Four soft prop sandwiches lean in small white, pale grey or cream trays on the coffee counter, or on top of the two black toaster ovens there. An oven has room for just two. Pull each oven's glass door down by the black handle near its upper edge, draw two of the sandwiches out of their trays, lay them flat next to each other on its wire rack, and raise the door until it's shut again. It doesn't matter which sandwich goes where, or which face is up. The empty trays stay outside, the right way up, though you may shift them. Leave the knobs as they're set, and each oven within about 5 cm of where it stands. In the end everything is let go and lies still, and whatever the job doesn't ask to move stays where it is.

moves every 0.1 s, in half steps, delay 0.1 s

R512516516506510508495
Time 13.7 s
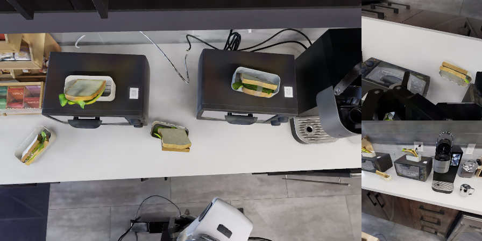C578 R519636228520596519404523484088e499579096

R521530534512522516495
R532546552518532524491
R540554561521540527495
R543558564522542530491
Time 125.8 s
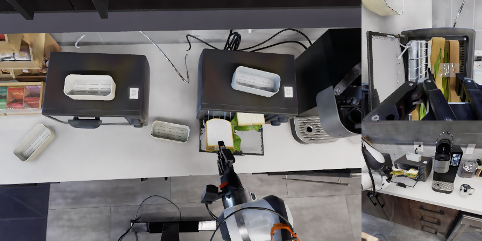C578 R539701273483536592503407537030e514575168

R505514491
R502512492
R502508494
R499504496
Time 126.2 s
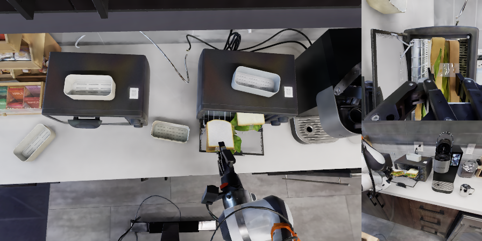C578 R540702272484537592503407538030e514576169

hold
hold
R496498499
R496498499
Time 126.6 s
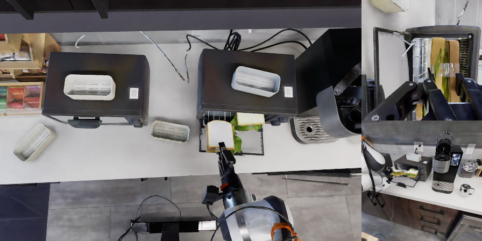C578 R541703272484537591502407538030e514576169

R496498499
R496498499
R496498499
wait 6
R497500522
R494500546502502501490
R496502572
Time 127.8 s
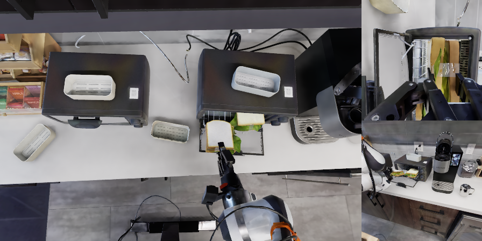C578 R540703273483537591501407538030e514576170

R503510591
R506522602
R511532606497504503490
R510540604495506503490
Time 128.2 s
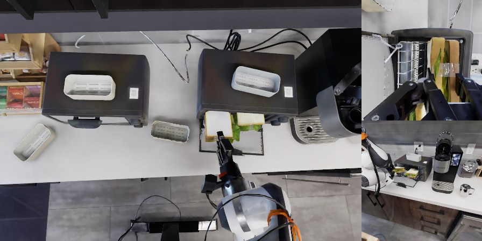C578 R539700283482534592500406534030e513578174

R508546601495506503490
R505550592494506505490
R503550585494506505490
R505550577494506505490
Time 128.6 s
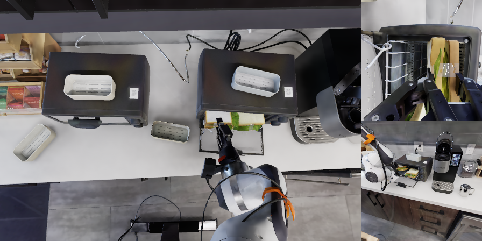C578 R539702296482533593499406533030e512583183

R507550571494508505490
R506542554494508506490
R505534537494508506490
R503528524494506506524
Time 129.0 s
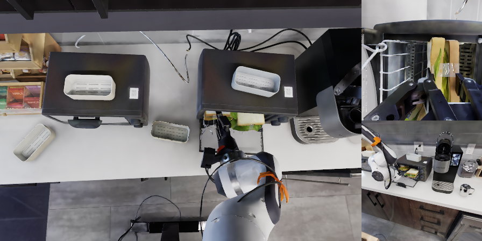C578 R540706304482533593499406533030e512588189

R503522516494506505524
R504518514494506505524
R503518511494506505515
R501518496482506505506
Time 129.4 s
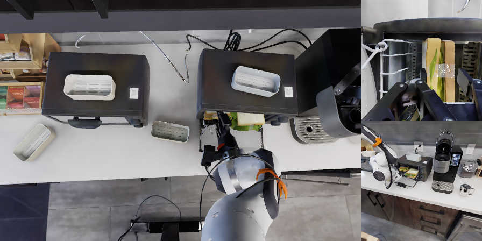C578 R540707305482534593499406534048e512589190

R500516479469504505500
R499510462461502505500
R495498450457500503500
R492486439466498502500
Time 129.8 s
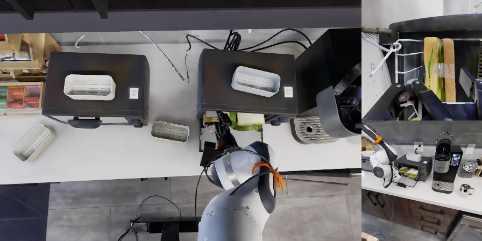C578 R540712303484545588503411546053e511589191

R490482438477498501500
R489484436485498502500
R487490441489498503500
R486492443493496502500
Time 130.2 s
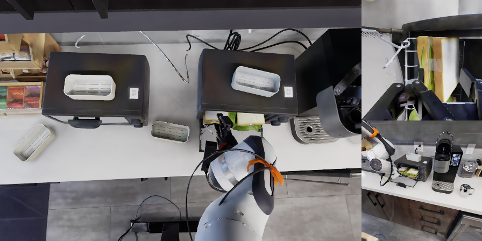C578 R541711298485557580503419558053e510586187

R486490450496496501500
R488490452
R490490453
R491488455
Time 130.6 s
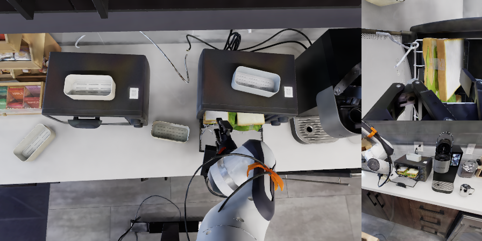C578 R540712293485560579504421561053e510584185

R491488455
R492486458
R493486462
R493486469
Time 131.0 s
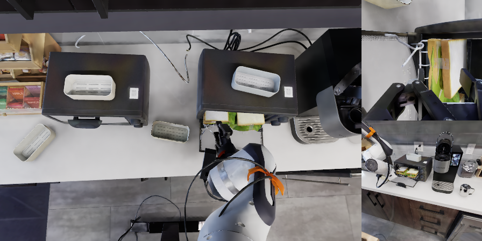C578 R540712290485560578505421562053e510583183

R494486473501494498500
R493488477501494498500
R493488477501494498500
R493488481
